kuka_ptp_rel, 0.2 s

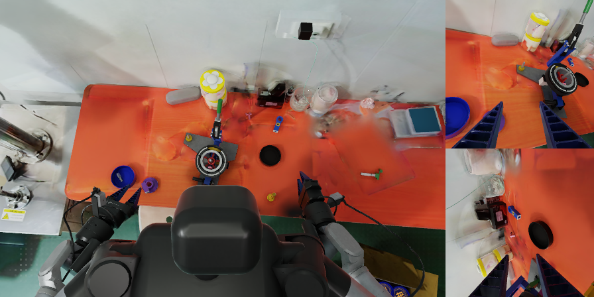R joints 49 -60 1 -142 23 23 78, 277 -324 163, 83 1 -56, -56 7 -82, 37. L joints 65 56 12 -138 -5 -15 25, 235 271 215, 83 -42 -36, -30 -89 34, 49. Camera 41 -34 1244, 31 0 -95, -1 -100 0

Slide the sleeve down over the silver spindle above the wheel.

R: PTP_REL {A1 -0.81, A2 -4.34, A3 0.03, A4 -0.53, A5 -5.20, A6 2.07, A7 1.86}
R: GRIP(36.2)
L: GRIP(50.5)
